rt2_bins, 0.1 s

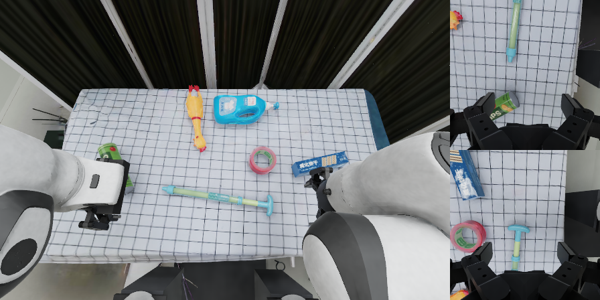R 334 -233 273, -2 1 -100, -100 2 2, 85. L 341 239 285, 0 0 -100, -100 -1 0, 85. Camera 286 -14 753, 36 0 -93, 2 -100 1

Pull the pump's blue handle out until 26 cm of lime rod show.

0 129 132 118 127 128 127 0 130 121 118 128 129 127 0
